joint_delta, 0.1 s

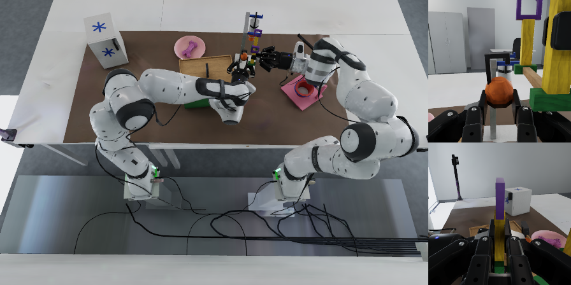R joints 23 -28 -21 -150 92 109 -125, 426 -163 359, 19 98 0, 98 -19 0, 13. L joints -40 11 -29 -122 123 111 -139, 474 -127 283, 98 -20 4, -20 -98 0, 32. Camera -310 20 1193, 36 -1 -93, 1 -100 1

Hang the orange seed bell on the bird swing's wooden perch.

R500500500500500500500488 L489522493528470487518468
